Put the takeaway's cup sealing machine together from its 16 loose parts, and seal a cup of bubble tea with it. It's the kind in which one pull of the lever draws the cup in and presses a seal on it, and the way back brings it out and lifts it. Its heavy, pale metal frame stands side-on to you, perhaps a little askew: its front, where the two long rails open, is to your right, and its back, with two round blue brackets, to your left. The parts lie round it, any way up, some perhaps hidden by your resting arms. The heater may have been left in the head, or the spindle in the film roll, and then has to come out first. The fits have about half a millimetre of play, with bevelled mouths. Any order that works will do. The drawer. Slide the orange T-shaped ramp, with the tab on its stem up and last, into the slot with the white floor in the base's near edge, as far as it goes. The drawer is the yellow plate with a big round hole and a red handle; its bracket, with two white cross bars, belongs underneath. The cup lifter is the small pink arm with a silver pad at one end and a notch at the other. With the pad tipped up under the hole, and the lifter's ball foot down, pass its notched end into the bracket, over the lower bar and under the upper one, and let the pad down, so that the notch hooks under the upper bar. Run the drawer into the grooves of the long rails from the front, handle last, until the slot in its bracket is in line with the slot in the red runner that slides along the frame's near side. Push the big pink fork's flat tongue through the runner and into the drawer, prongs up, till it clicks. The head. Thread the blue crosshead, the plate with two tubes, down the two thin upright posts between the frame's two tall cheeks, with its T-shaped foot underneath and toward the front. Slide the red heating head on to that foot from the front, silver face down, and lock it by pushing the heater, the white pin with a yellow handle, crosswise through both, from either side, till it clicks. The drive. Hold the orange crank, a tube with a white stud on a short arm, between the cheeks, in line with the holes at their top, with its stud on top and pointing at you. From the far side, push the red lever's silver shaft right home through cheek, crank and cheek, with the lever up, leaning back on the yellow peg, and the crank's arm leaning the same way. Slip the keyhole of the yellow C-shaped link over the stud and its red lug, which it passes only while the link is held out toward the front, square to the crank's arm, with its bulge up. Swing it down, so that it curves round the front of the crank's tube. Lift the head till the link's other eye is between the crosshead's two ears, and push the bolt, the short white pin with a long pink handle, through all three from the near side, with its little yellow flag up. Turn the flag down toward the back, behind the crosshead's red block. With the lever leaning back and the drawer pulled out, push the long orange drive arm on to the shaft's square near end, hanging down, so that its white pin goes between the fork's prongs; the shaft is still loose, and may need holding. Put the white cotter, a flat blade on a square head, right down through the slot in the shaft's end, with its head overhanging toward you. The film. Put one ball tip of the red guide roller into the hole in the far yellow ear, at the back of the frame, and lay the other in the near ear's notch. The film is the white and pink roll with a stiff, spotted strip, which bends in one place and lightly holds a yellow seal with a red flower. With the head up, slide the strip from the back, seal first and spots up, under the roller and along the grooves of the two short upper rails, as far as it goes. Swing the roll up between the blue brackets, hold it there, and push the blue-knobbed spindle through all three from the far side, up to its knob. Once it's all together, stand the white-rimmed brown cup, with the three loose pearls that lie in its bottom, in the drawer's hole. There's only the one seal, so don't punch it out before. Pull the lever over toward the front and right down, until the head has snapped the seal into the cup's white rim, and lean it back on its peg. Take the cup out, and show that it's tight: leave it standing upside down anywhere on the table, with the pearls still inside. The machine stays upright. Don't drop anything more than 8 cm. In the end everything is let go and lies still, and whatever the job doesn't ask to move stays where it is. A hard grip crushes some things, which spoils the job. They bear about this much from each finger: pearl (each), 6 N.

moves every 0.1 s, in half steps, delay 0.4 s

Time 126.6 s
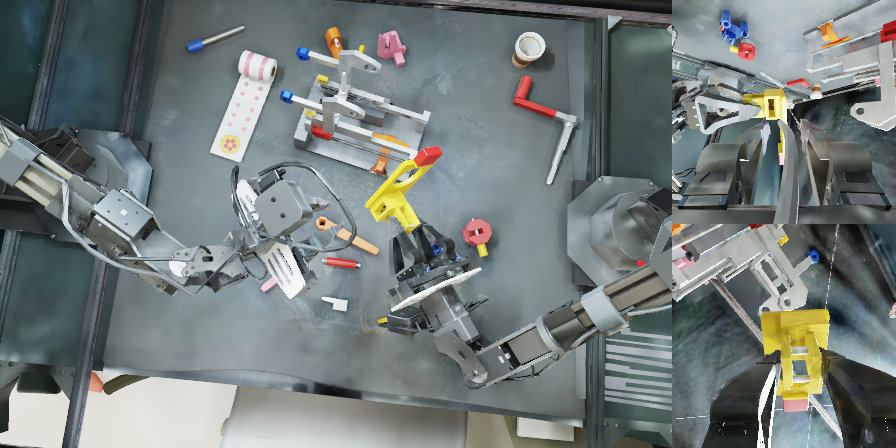C579 R524680288456514589421447469026 L503671287575553538450509586026

R484498483506496499490 L500486498
R484496485 L500488498
R486498485 L500486498
R486498485504496500490 L500488500
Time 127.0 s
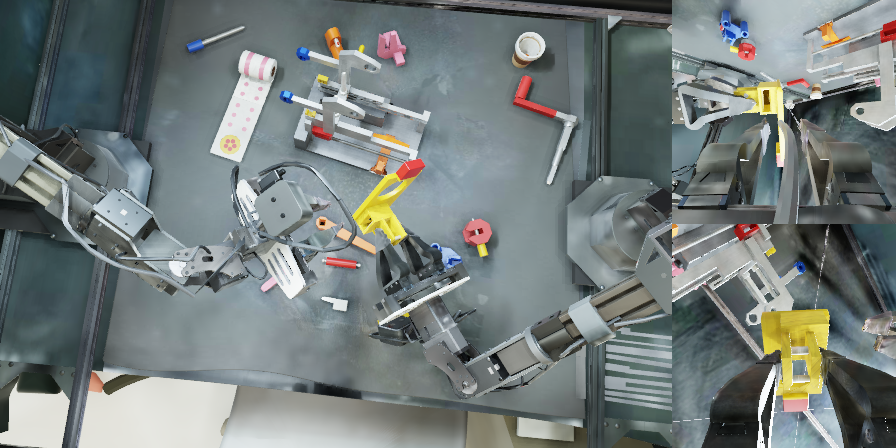C579 R520680285454514588421449466026 L503671287575553538450509586026

R489496489 L500486498
R491496491 L500488498
R493496495 L500486500
R495496494 L500486498
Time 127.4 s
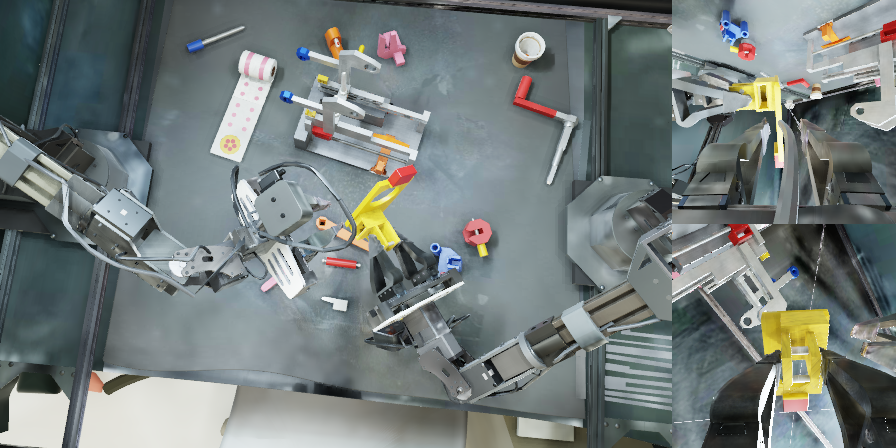C579 R518681283453513587421450465026 L503671287575553538450509586026

R496496496 L500488498
R496496496 L500488498
R496496496 L500488500
R498496496 L500486500
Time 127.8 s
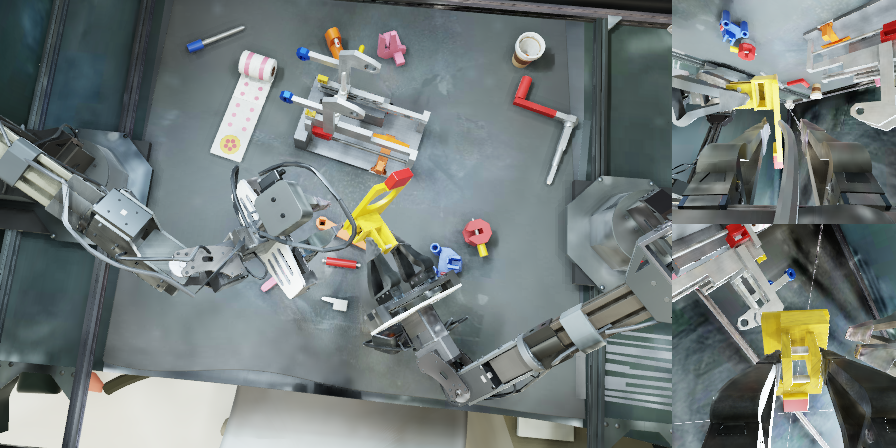C579 R517681282453514587421450465026 L503671287575553538450509586026

R498496496 L500486498
R498496496 L500488500
R498498496 L500488500
R498496496 L500486500
R498496498 L500486498
L500486500
L500488498
L500488498
L500490498
L500490498
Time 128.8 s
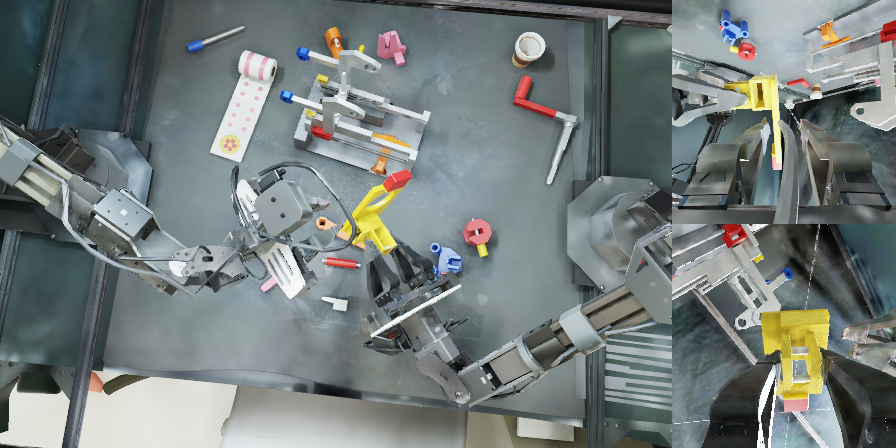C579 R517680282452512587421451463026 L503671287575553538450508586026

L500488498
L500490498
L500490498
L500490498
L500490498
L500490498
L498488498
L498488500
L504492500
L510496501
L510498503
L513498507
L515496509502500496500
L515496511
L515496511
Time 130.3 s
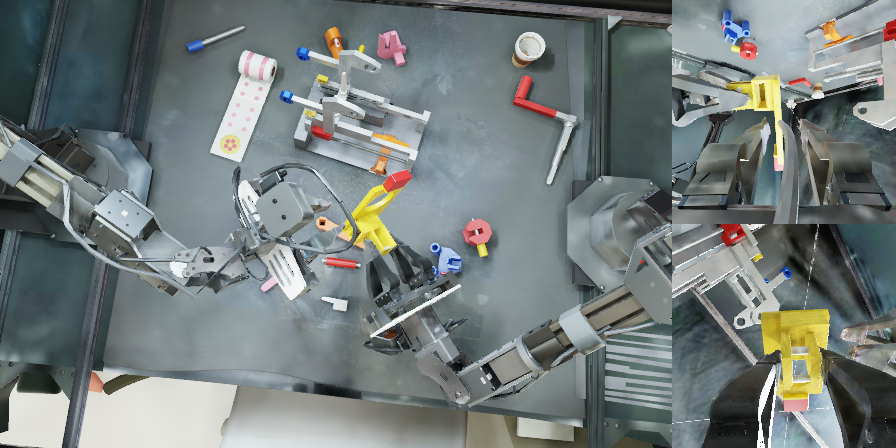C579 R517680282452512587421451463026 L504671287576553538451509587026

L515498511
L513498511
L513498513
L515496511
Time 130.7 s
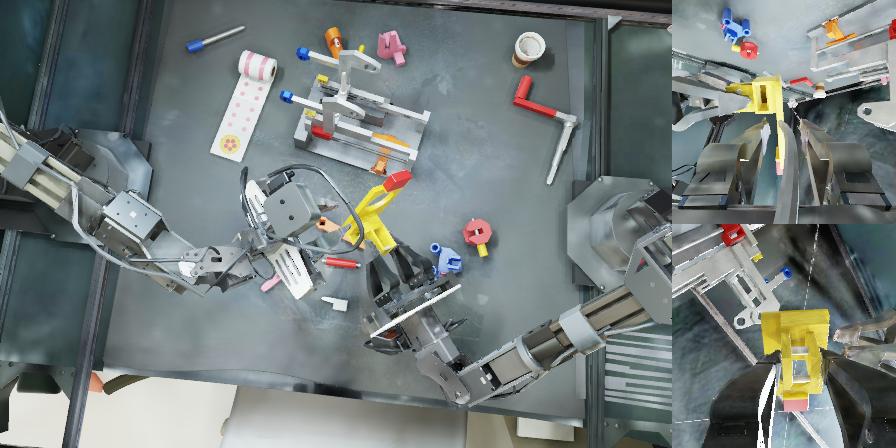C579 R517680282452512587421451463026 L506672287576552538451508587026

L515498511
L515498509
L515496509500500496500
L513496511
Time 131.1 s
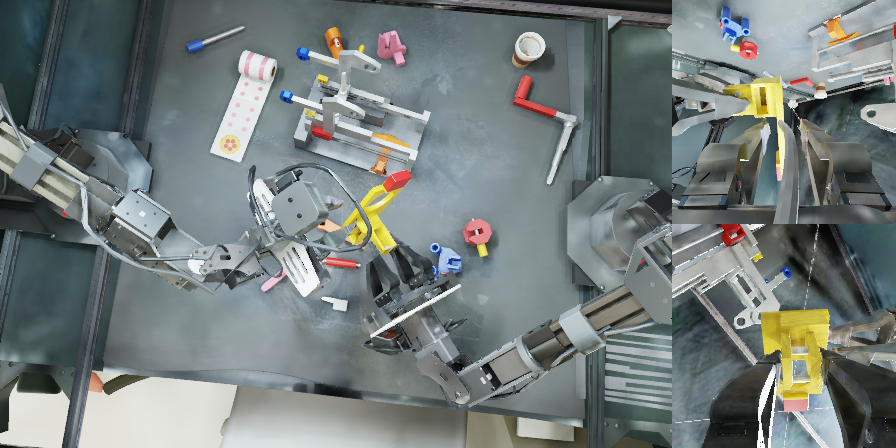C579 R517680282452512587421451463026 L508674288576552538451508587026

L515496513
L518500516
R498498498 L500500500500500500500
R495496494 L500500500
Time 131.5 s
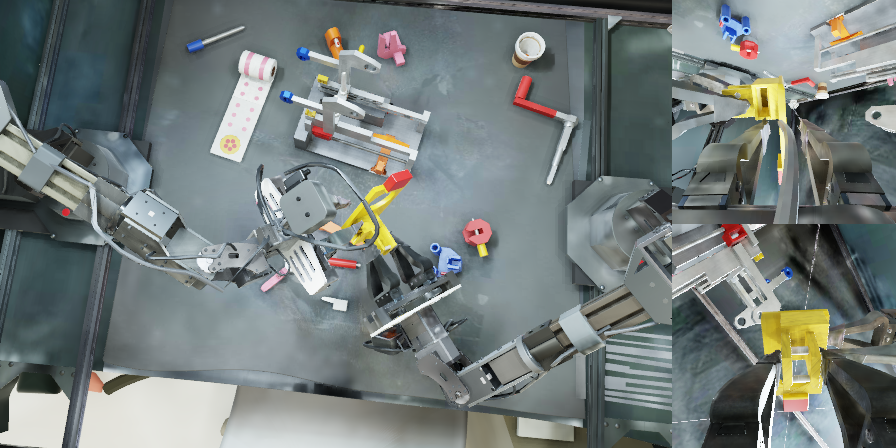C579 R517680282453512587421451464026 L510674288577552537452508587025

R494494497
R494494497
R494494497
R494494497
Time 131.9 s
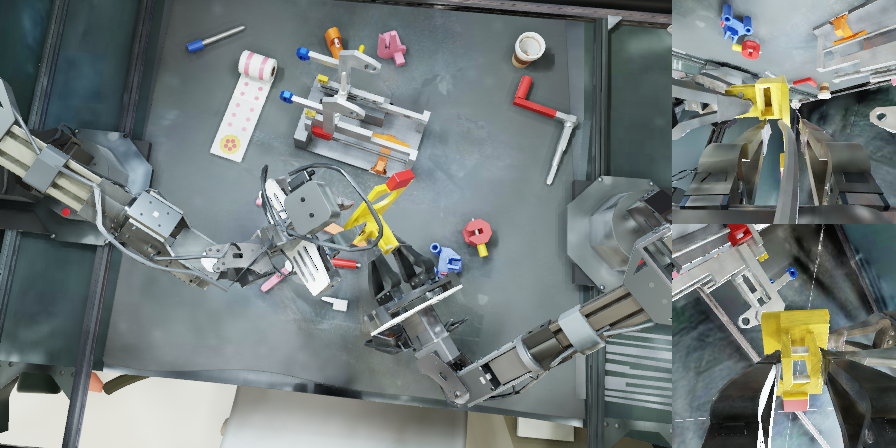C579 R518681282453513587420451465026 L511675288577552537452509588024

R494492497 L500492504500500498500
R496492496 L498488504500500496500
R496494496 L498482504497500494500
R494494499 L497478506499500494500
R494492497 L497478506499500494500
R496492498 L497482506
R498496498 L497484506
R498496498 L497484508
R498496498 L497484508
R496496498 L497484508
R496496498 L497486508
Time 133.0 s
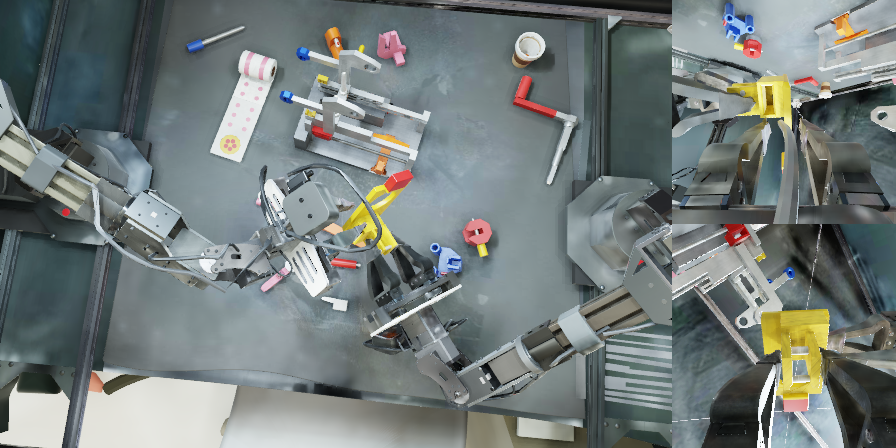C579 R517681282453512587421451464026 L511674288578552536453509588024

R498498498 L497484508
R496496498 L497484508
R496496498 L497486508
R498496498 L497484508
R498496496 L497490508
L497494506
L497494506
L497494506
L497494506
L497494506
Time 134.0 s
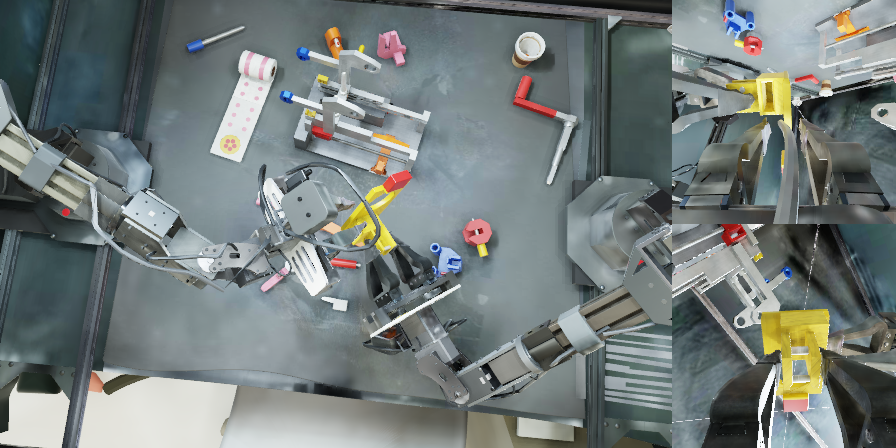C579 R517680282452512587421451463026 L511673288578551536453510588024

L497496506
L498498504
hold
hold
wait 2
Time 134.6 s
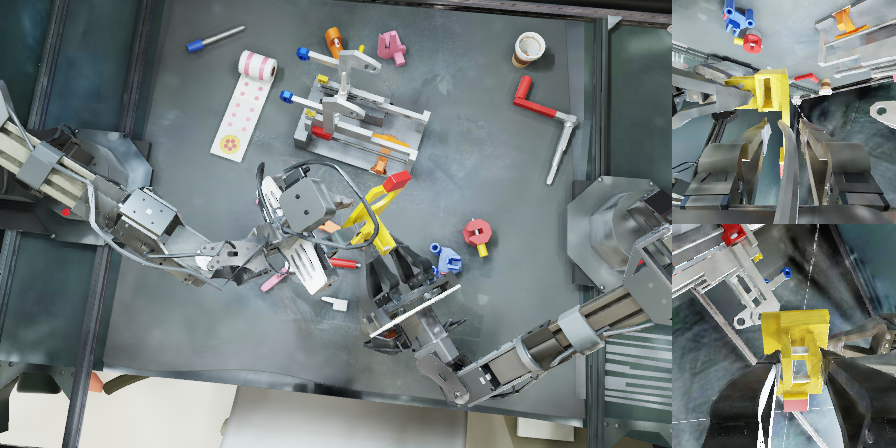C579 R517680282452512587421451463026 L511672289578550536453510588024

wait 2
L504504504
L508508503
L511510505
L510514503
L512518503
L512518503
L508518499
L506516499
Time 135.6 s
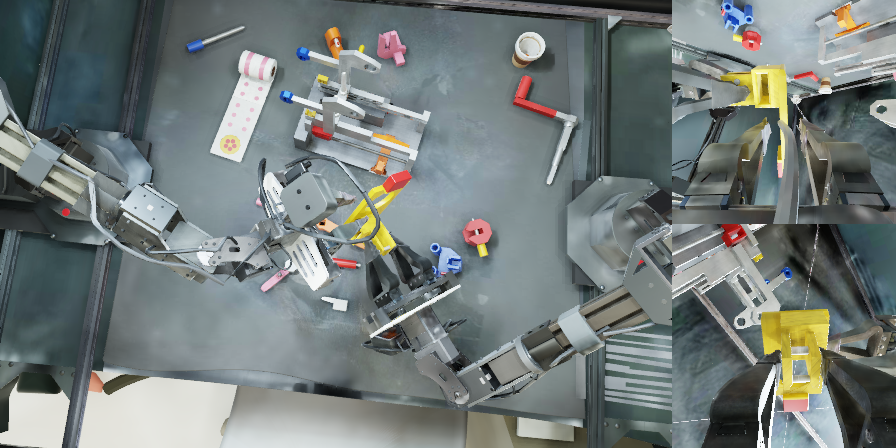C579 R517680282452512587421451463026 L512672290579550536453511587024

L504512498
L504512496
L502512498
L504510498
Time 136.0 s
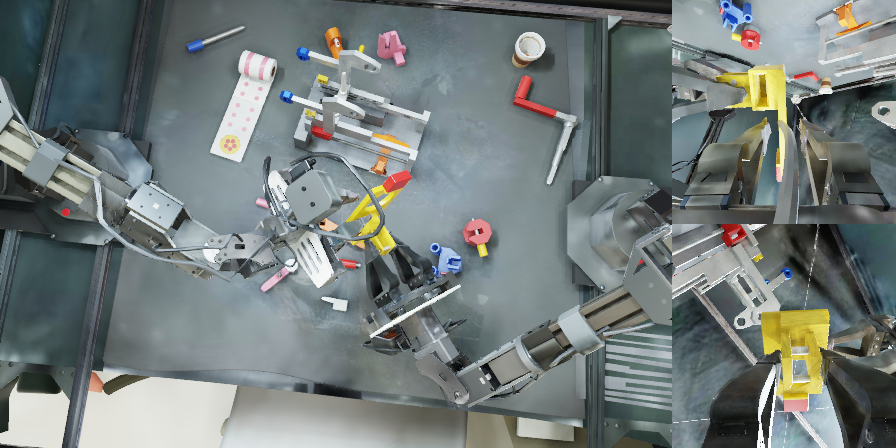C579 R517680282452512587421451463026 L513673290579550536453511587024

L504512498
L504512498
L504512498
L502510498
L504510496
L502508500
L502508498
L502506498
L502504498
L502506498
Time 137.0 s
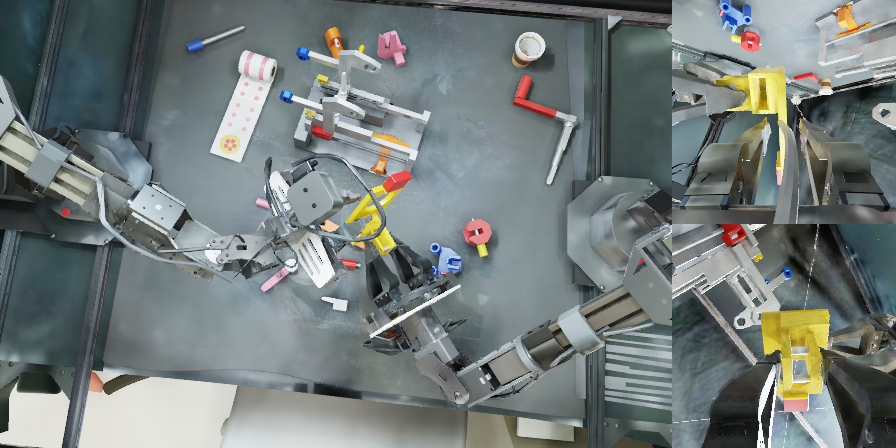C579 R517680282452512587421451463026 L513674290579550536453511588024

L502508498
L502506498
L502504498
L502506498
L502506498
L502504498
L502502498
L502504498
hold
L502502498500500500476
L502502498500500500476
L502502498500500500489
L500502498500500500495
L502502498500500500495
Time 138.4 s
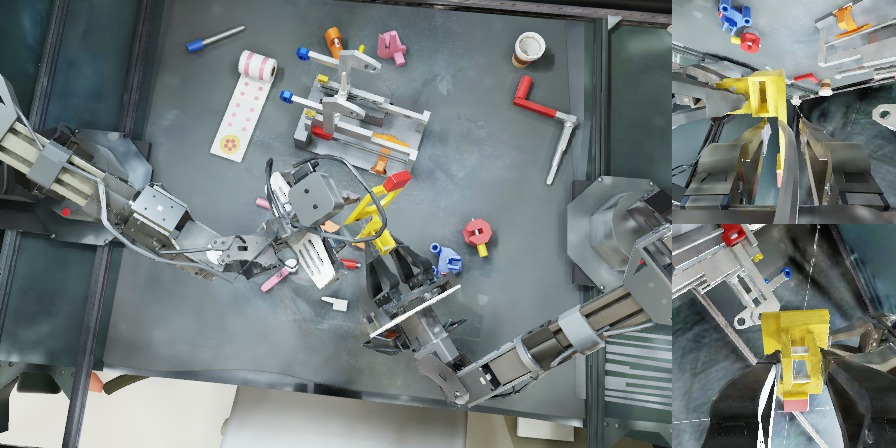C579 R517680282452512587421451463026 L513674290579550536453510588012

L502504498500500502495
hold
hold
hold
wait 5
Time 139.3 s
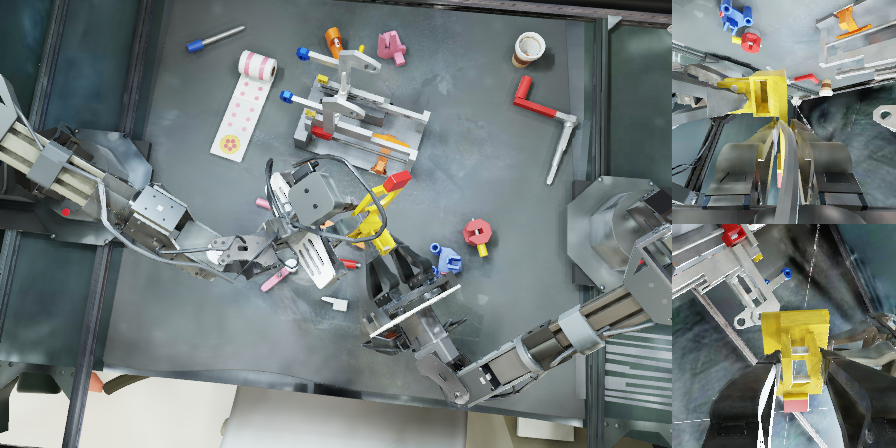C579 R517680282452512587421451463026 L513674290578550536453511587007

R500500502500500500521
R500500500502500500521
R500498502502500500517
L498494502
R502506502 L498494502
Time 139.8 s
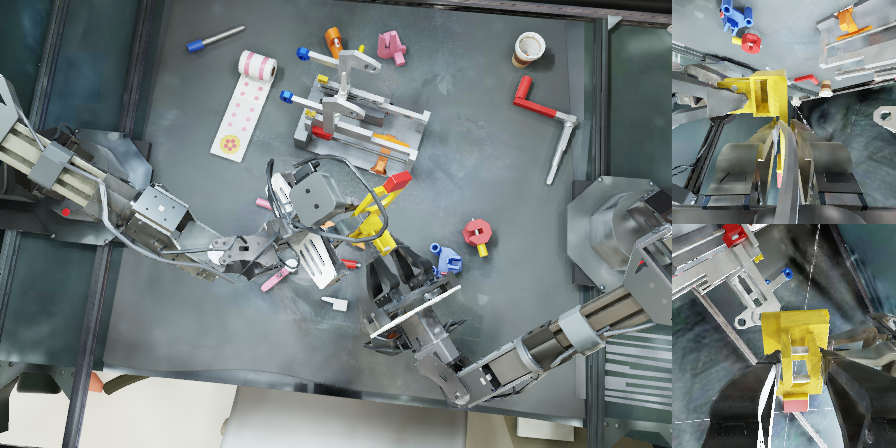C579 R517680281452512587421451463028 L513675290578551536453511587007

R502506502 L498494502
R502506502 L500494500
R507504493 L498494500
R514504480 L498494502
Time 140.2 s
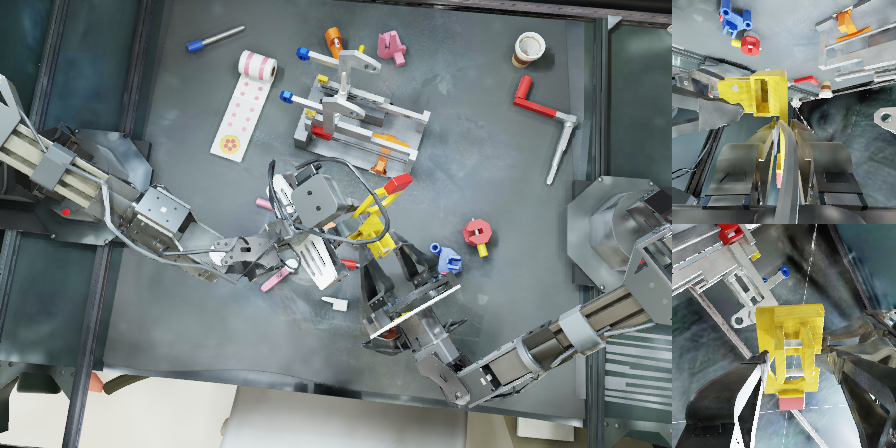C579 R517679281452511587422451462045 L513675290578551536453510587007

R518502476 L498494502
R515502472 L498494500
R512502479 L498496502
R509504487 L498494502
R507506491 L498494500
R509504489 L498494502
R511504485 L498494500
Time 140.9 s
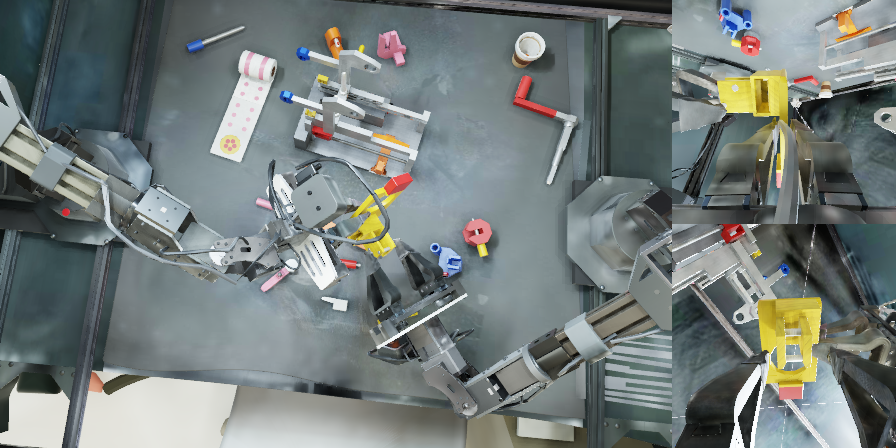C579 R519679277451511587422451462045 L513675290578551536453510587007

R511504485 L500494498
R509506487 L498494500
R505506491 L498494502
R501506494 L498494500
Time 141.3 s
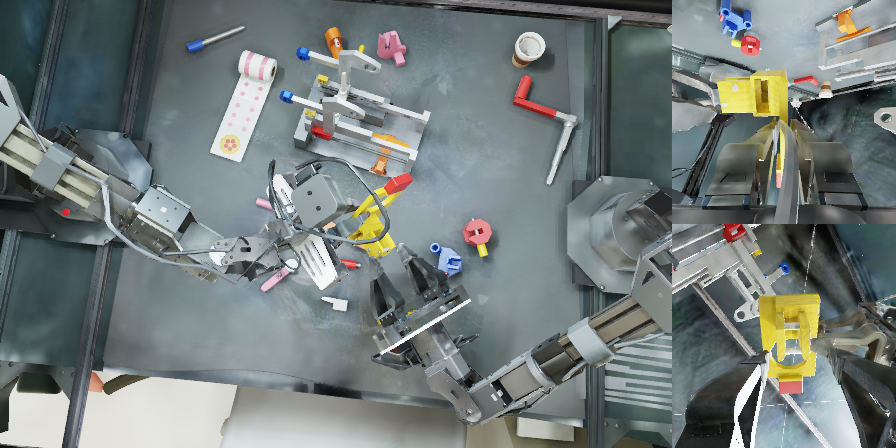C579 R520679276452511587421451462045 L513675290578551536453510587007

R502504498 L500496500
R502506498 L500494500
R502508498 L498494500
R502508498 L500494502
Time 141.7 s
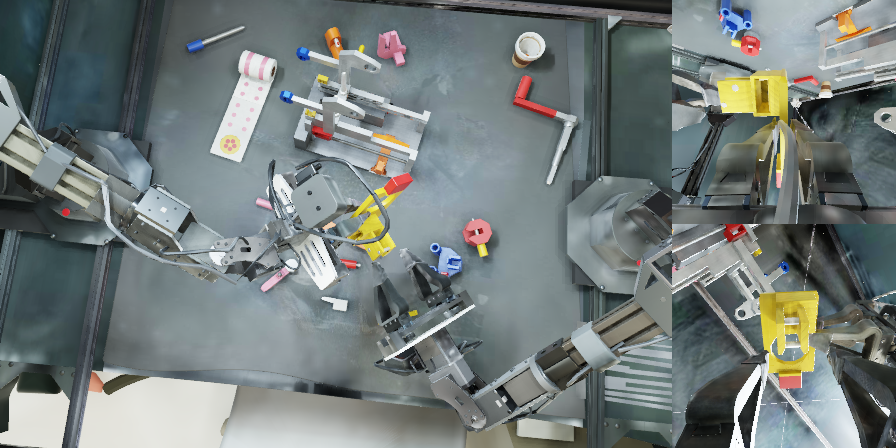C579 R521678274451511587422451462045 L513675290578551536453510587007

R502508498 L498494500
R502508498 L498494502
R502508498
R502506498 L498494502
R502506498 L498494500
R502508498
R502508498 L498494502
R502506498 L498494500
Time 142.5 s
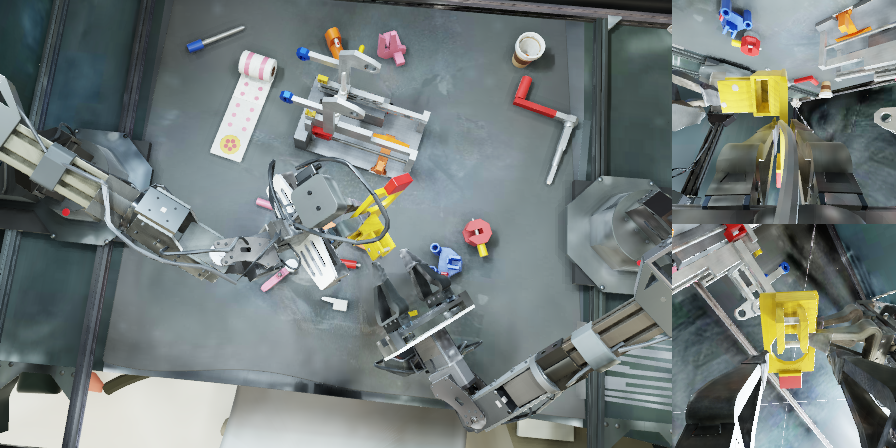C579 R521678274452511587421451463045 L513675290578551536453510587007

R502506498 L500494498
R502506500
R502506500
R498512498484504506500
R494520499471510515500
R492522501466512518500 L470494505498506496495
R492522505467512515500 L441492508495512492495
R493520507473510513500 L431492511495512492495
R491518511473512513500 L426496505495514492495
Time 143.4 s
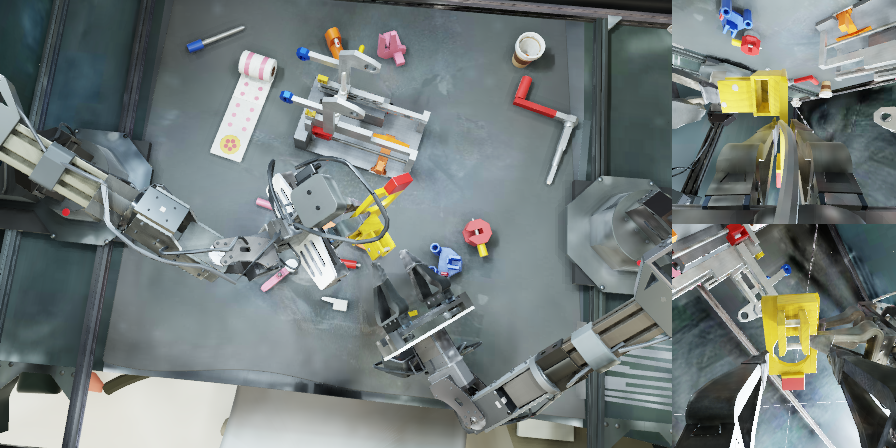C579 R521679274453516587423445468045 L513675290578551536453510588007

R491516509471514515500 L422500506495516492495
R491514509473514515500 L426502505495514494495
R491514509473514515500 L426502507495514494495
R491516507471514515500 L422502506495516494495
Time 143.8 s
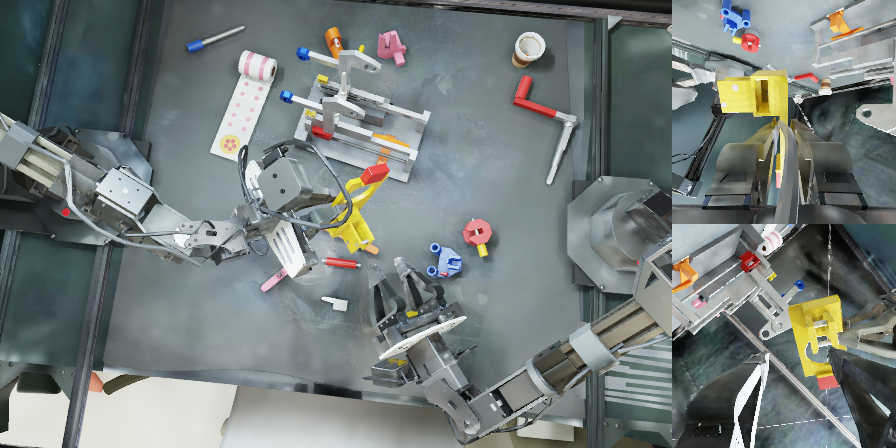C579 R520682273455526586427434482045 L503672293582548530458516589007

R491516507473514513500 L428504503498514496495
R491516507473514513500 L428506505498514496495
R491514509471516515500 L424508506498516496495
R491512507473514515500 L428510505498514496495
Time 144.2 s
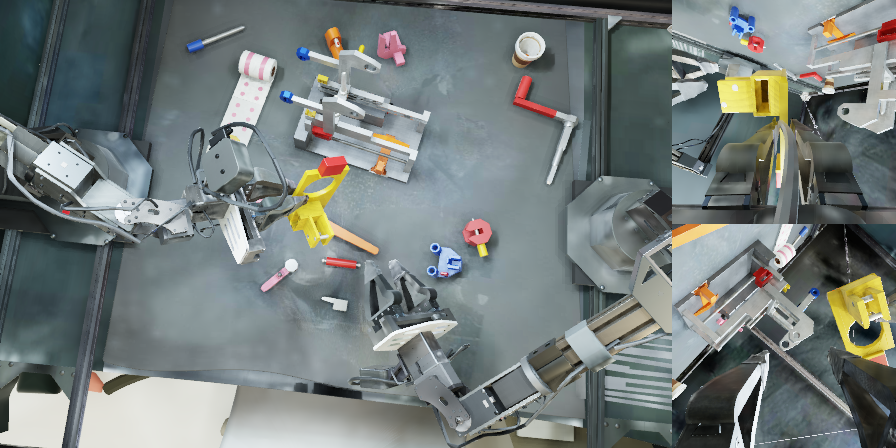C579 R518684274459536584432426498045 L489670295587544521467522592007

R493512507473516515500 L428510503498514498495
R491512507472518517500 L424512506498516498495
R491512507474516517500 L430512505498514498495
R489512507470518517500 L460516500500508502495
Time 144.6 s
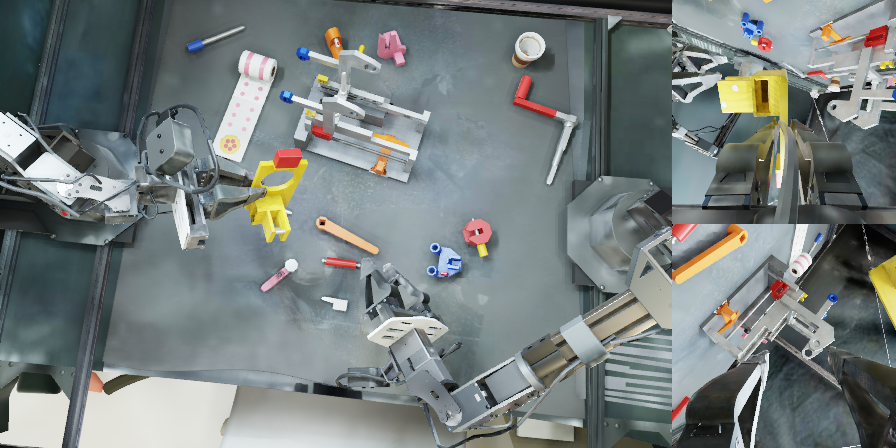C579 R517687274462545581438423515045 L476668297591539512475528593007

R486514505466522520500 L485520495505504506495
R486516505462526522500 L498520496507502505495
R486516505462526522500 L501518494507502505495
R486514505462528522500 L503518494507502505495
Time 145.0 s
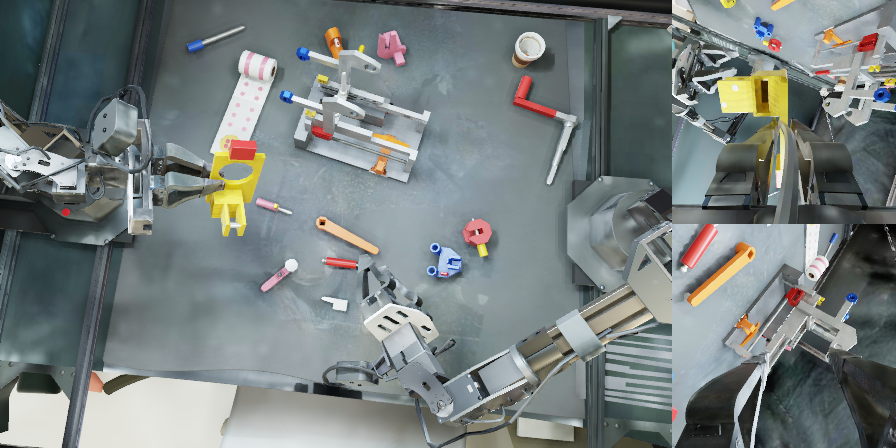C579 R516689274465554576447421532045 L464667298593535504483533593007

R484514504462528522500 L503518494507502505495
R484514504464528520500 L503518494507502505495
R484514504464528520500 L503518494507502505495
R484514504464530520500 L503518494509502505495
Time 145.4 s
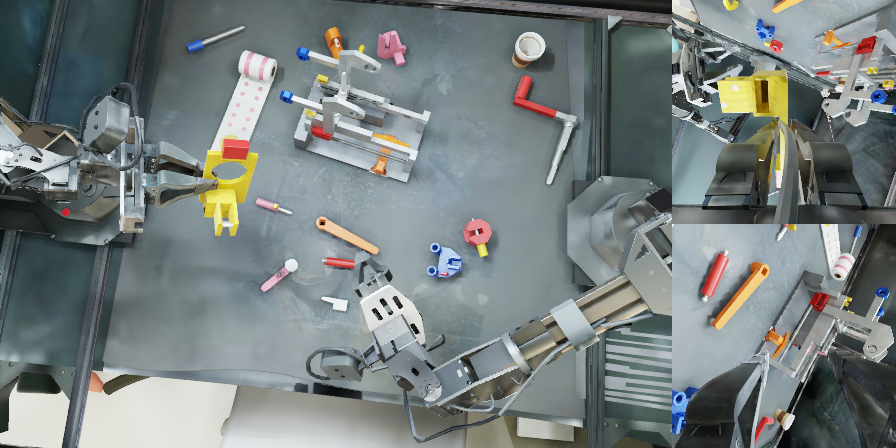C579 R514692274468565569463425555045 L464667299593535504483533593007

R484514502464530520500 L503518494509502505495
R484512502464532520500 L503518494507502505495
R482512504464532520500 L504518496507500505495
R482512504466534520500 L503516494507500505495
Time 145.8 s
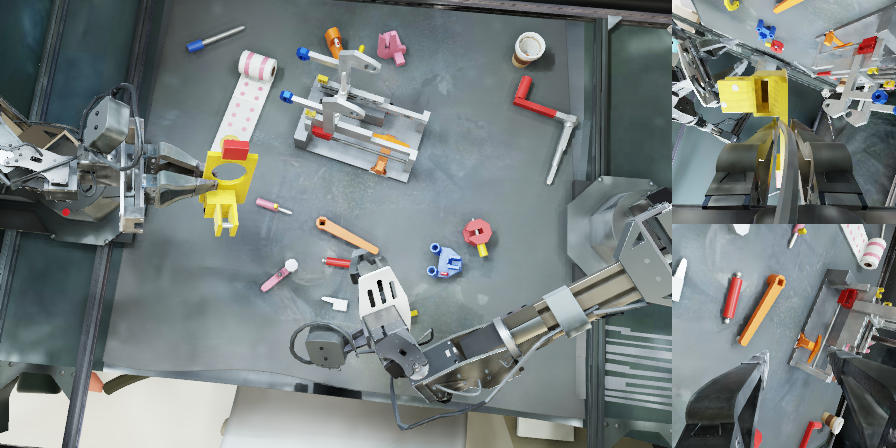C579 R512695274471575559482435573045 L464667298593535504484533593007

R482512502466534520500 L503518494507502505495
R480510502466534518500 L503516494507502505495
R482512502465534516500 L503516494507502505495
R486506503477522512500 L503518494507502505495
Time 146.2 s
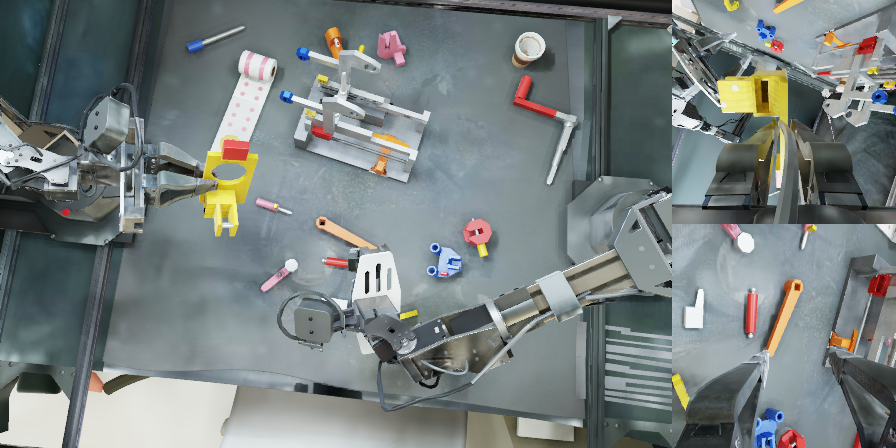C579 R510698274473583549503450586045 L464667299593535504483533593007

R486506501479520510500 L504518496507500505495
R486506499477524510500 L503516494507500505495
R486506503479524510500 L503516494507500505495
R484508506479524510500 L503516494507502505495
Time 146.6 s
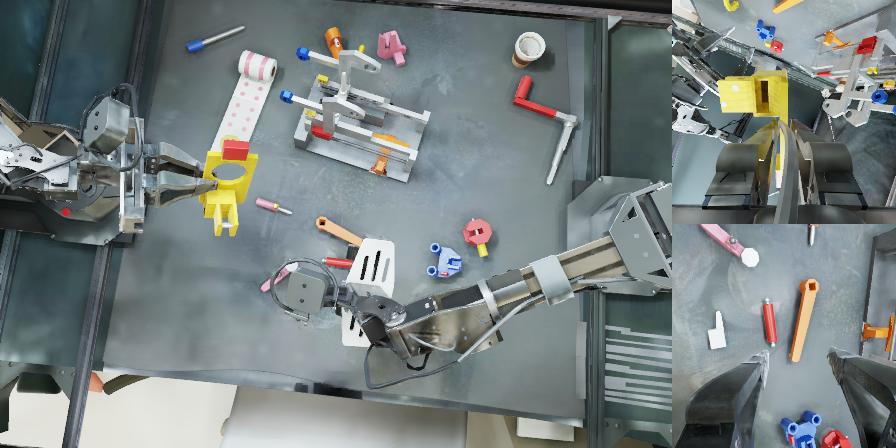C579 R508700274474588539522466591045 L464667298593535504484533593007

R484510502477526510500 L503516492507502505495
R484510504477526510500 L503516492507502505495
R488506503485516508500 L503516492507502505495
R492504503492508503500 L503516492507502505495
